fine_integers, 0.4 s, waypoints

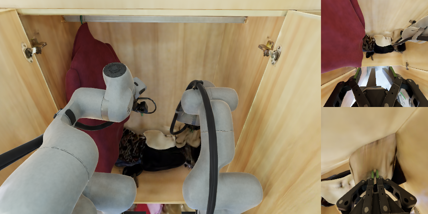R 677 -246 240, 22 0 -97, -37 -92 -9, 9. L 344 130 657, 48 -1 -88, 0 -100 1, 91. Camera -310 0 1172, 81 0 -59, 0 -100 1
67710,-24639,24009,-30196,6012,-3413,950,34369,12987,65724,30329,61,7756,9080

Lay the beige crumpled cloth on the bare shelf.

65873,-24731,32293,-30097,6190,-3466,23,34369,12986,65725,30329,61,7756,9080
